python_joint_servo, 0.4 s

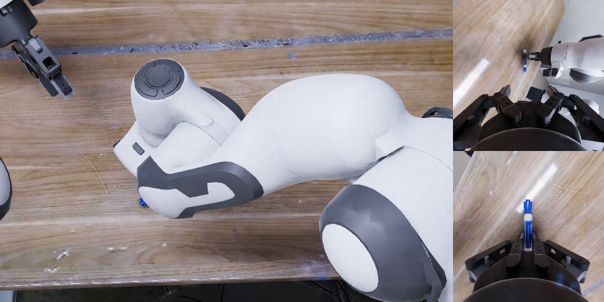R joints 19 38 18 -111 -20 145 -125, 492 119 23, 0 0 -100, 77 64 0, 17. L joints 30 52 -27 -65 -6 71 10, 572 291 186, -59 -49 -64, -49 -42 77, 85. Camera 32 50 1134, 41 -2 -91, -5 -100 0
right.servo_j([0.323, 0.655, 0.320, -1.939, -0.347, 2.535, -2.183])
right.gripper.move(0.017)
left.servo_j([0.528, 0.908, -0.466, -1.141, -0.105, 1.240, 0.170])
left.gripper.move(0.085)

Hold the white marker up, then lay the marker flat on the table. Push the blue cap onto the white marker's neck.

right.servo_j([0.319, 0.640, 0.326, -1.943, -0.341, 2.525, -2.187])
right.gripper.move(0.067)
left.servo_j([0.528, 0.908, -0.466, -1.141, -0.106, 1.239, 0.169])
